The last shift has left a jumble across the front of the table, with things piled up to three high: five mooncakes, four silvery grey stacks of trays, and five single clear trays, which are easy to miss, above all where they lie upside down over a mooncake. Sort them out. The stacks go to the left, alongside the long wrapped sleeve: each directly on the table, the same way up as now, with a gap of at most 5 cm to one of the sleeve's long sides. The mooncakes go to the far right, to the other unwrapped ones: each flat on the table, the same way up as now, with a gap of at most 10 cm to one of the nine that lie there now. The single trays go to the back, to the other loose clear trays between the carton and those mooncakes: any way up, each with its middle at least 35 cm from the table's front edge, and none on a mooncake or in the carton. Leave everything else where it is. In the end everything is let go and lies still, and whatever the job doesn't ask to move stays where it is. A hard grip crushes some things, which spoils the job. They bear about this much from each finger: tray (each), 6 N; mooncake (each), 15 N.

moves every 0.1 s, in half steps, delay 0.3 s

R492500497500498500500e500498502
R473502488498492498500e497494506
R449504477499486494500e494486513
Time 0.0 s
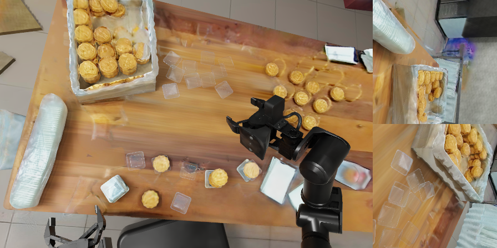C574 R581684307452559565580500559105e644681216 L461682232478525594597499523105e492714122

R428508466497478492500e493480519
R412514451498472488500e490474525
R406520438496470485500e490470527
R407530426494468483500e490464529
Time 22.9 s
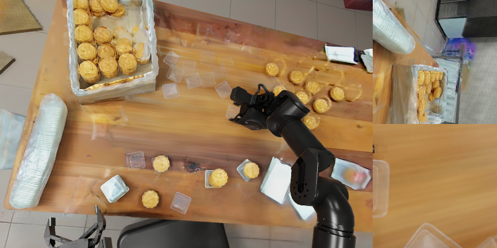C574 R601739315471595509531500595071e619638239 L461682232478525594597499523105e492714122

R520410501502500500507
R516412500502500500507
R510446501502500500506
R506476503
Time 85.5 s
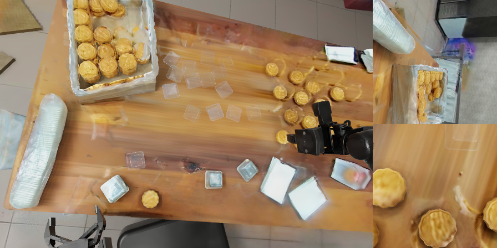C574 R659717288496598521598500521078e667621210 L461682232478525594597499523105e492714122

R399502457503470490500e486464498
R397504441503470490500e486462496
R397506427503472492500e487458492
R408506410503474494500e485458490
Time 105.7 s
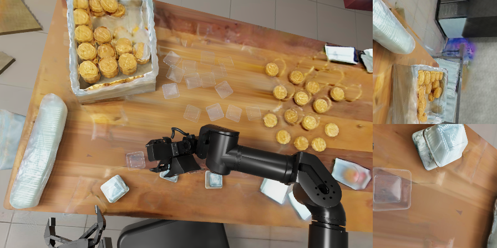C574 R511722265438578488480500598077e615645239 L461682232478525594597499523105e492714122

R462548497
R467544491
R471544492
R462550495
R465550491500500500495
R473542492500500500495
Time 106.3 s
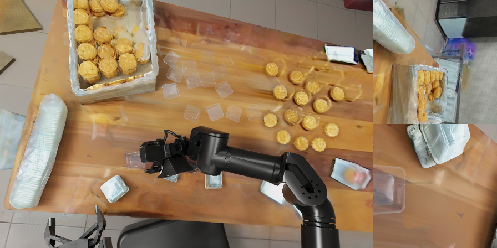C574 R505729264438578488480500598077e609649238 L461682232478525594597499523105e492714122

R486522498500500500495
R496508499500500500495
R500502502500500500495
R500502500500500500495
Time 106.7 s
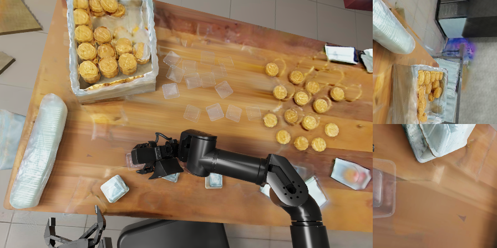C574 R499737263438577488480500598073e603654237 L461682232478525594597499523105e492714122

R500502500500500498495
R500500498500500498495
R500500500500500500495
R500498502500500500495
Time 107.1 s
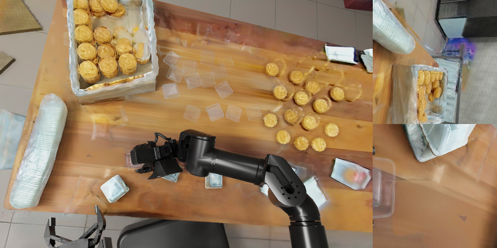C574 R499737263438577488480500598067e602655237 L461682232478525594597499523105e492714122

R500498502500500500495
R500500502500500500495
R500498500500500500495
R500480500500500500508
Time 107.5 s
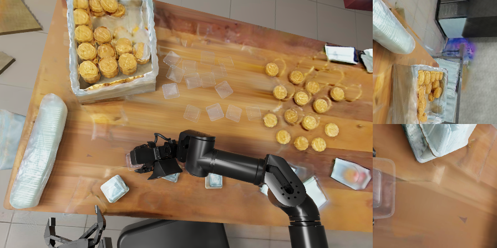C574 R499737263438578487480500598063e602655237 L461682232478525594597499523105e492714122

R500460500
R505436511
R508424517
R514424528
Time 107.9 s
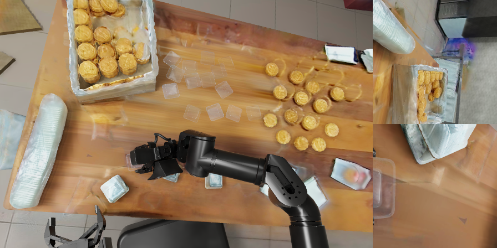C574 R499736262439578487480500598063e602653237 L461682232478525594597499523105e492714122

R517428535
R513456524
R503482510
hold
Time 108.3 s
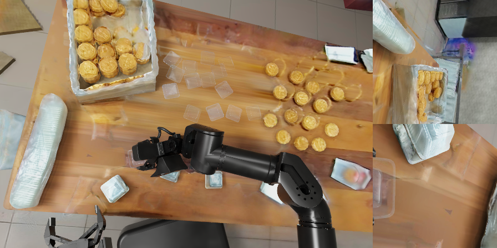C574 R502722266439578487480501598063e606647239 L461682232478525594597499523105e492714122

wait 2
R512504526500510500500e504504501
R544512591500532500500e516510500
R590522664500556502500e527518498
R631530698500568500500e533524497
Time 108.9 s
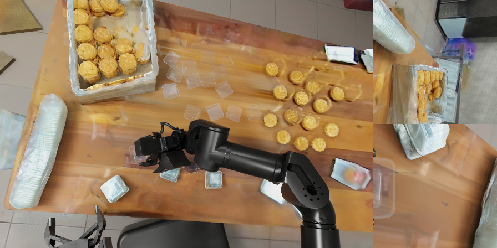C574 R503718268438578488481500598063e608644239 L461682232478525594597499523105e492714122

R644530680498564498500e531524496
R607522616498546500500e521516497
R548512547500520500500e510508499
R509506507
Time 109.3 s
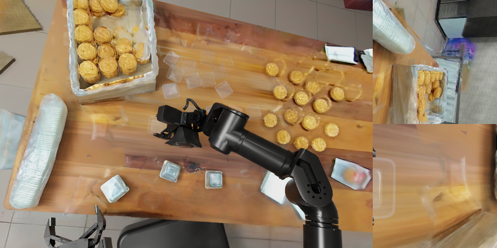C574 R521722299438577511518500598063e612647239 L461682232478525594597499523105e492714122

hold
hold
hold
R507520509
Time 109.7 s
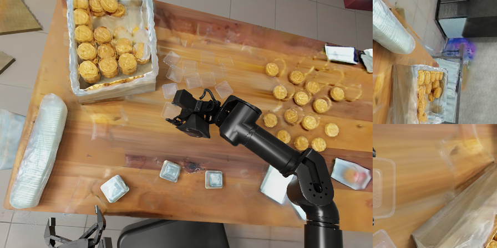C574 R531724309440578520532500595063e614649238 L461682232478525594597499523105e492714122

R515538520
R518550519
R514550512
R505540505
R504534503
R502524500
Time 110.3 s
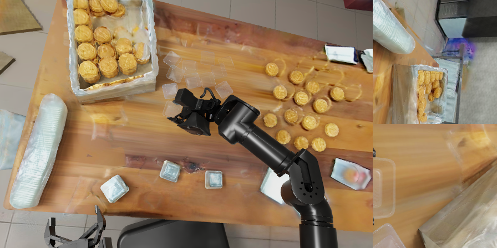C574 R533730313440577520531500595063e611653238 L461682232478525594597499523105e492714122

R502518498
R502510498500500500514
R500504498500500500511
R500502500500500500507
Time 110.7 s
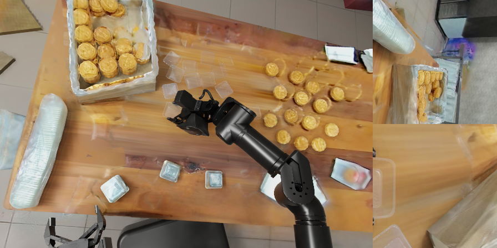C574 R533736313440577520532500595063e608656237 L461682232478525594597499523105e492714122

hold
hold
hold
R508480497
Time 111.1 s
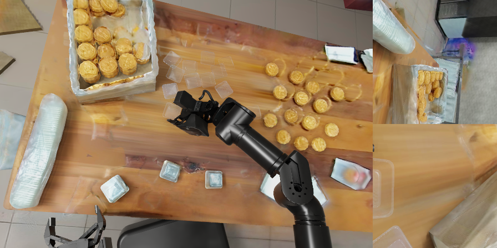C574 R533736313440577520532500595073e608656237 L461682232478525594597499523105e492714122

R519458495
R529428496
R533414497
R529408494502500500505
R529410494502500500505
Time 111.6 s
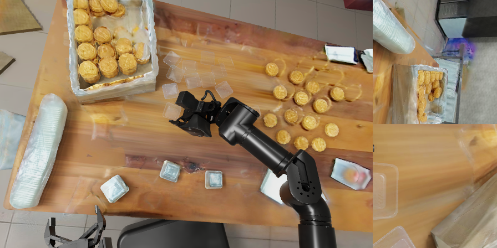C574 R536732311440578519531501595073e613653238 L461682232478525594597499523105e492714122

R516440498
R505474505
R500496502
hold
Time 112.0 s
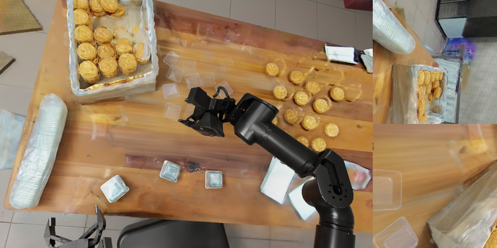C574 R542717310441578519531500595077e624645238 L461682232478525594597499523105e492714122

hold
L509500509500504500500e499500504
L534496531502514498500e496498516
L570494560505528495500e494498531
L607490586507542493500e491494547
L644488599509554495500e487492561
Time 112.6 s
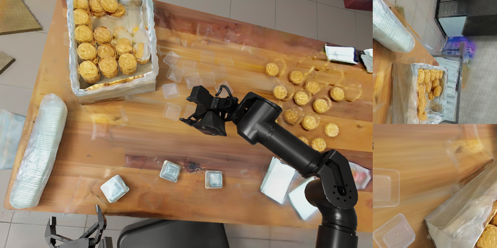C574 R542716310440578520532500595077e625643238 L462682233480525595598498521105e492714124

L678488600508564499500e486486571
L707496590504572503500e485480581
L724506570501578508500e482474584
L732522545500580514500e482468584
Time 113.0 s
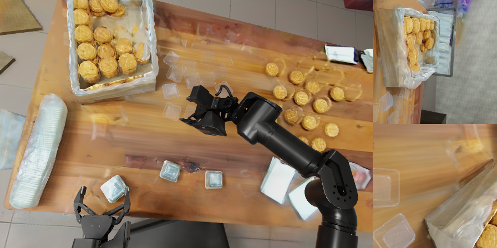C574 R542715310440578520532500595077e625643238 L487679250513519597599495488105e489713134

L724546516497580522500e482462582
L704572488492580527500e485458581
L670594468489576533500e485454575
L630612454486568538500e486452569
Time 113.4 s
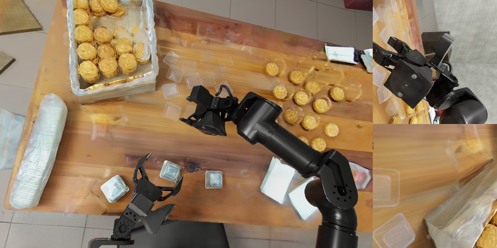C574 R542715310440578520532500595077e625643238 L532681262562520576577501437105e486707150

L586622448484560542500e487452561
L548622448484554542500e488454553
L515612454484544538500e488458543
L493594463487534533500e489466533
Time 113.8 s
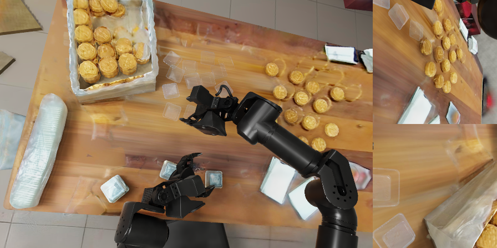C574 R542715310440578520532500595077e625643238 L565700254584542533533508406105e483698164

L481570475490524527500e493474523
L484542488494512517500e496484514
L493516495499504506500e497494504
L498504498
